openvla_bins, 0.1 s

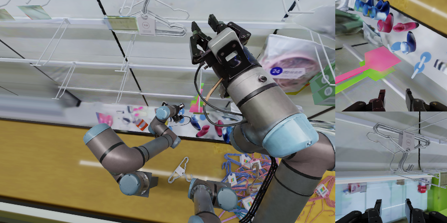R 85 -209 377, -38 -84 38, -92 38 -9, 41. L 94 -23 1196, 41 -11 90, -77 49 41, 36. Camera 1883, -8 -38 -92

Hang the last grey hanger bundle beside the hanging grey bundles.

128 128 128 128 128 128 118 120 148 141 120 124 136 102
